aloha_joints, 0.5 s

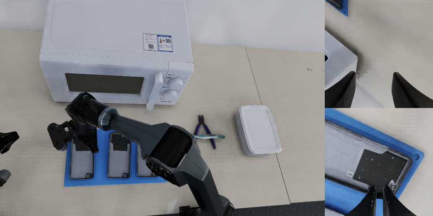R joints 52 128 -96 0 60 -62, 276 47 49, 0 2 -100, 92 39 1, 7. L joints 20 78 -13 85 -36 84, 251 252 104, 60 -40 -69, -13 80 -58, 41. Camera -5 -10 867, 41 -22 -88, -8 -98 21
[0.343, 1.368, -0.220, 1.490, -0.632, 1.458, 0.41, 0.905, 2.229, -1.674, -0.002, 1.052, -1.085, 0.07]

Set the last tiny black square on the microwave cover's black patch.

[0.343, 1.368, -0.220, 1.490, -0.632, 1.458, 0.42, 0.939, 2.244, -1.714, -0.008, 1.081, -0.973, 0.02]
